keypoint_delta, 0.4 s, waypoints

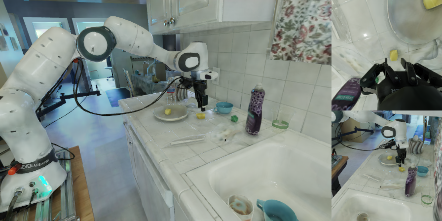R 182 353 848, 9 100 2, -16 -1 99, 52. Camera 630, -2 39 92, 100 6 0

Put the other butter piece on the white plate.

R500500510493499490499501500
